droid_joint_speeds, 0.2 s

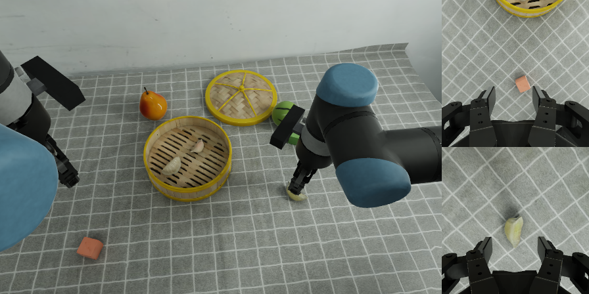R joints -181 -95 137 -132 -90 -50, 359 -174 87, 0 -1 -100, 75 -66 1, 55. L joints -207 -113 122 -99 -90 19, 346 273 253, 0 0 -100, -72 -69 -1, 45. Camera 84 43 669, 55 -7 -83, -13 -99 0

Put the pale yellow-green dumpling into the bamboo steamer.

[-0.02, 0.22, 0.18, -0.40, 0.00, 0.11, 0.35, 0.00, 0.00, 0.00, 0.00, 0.00, 0.00, 0.47]
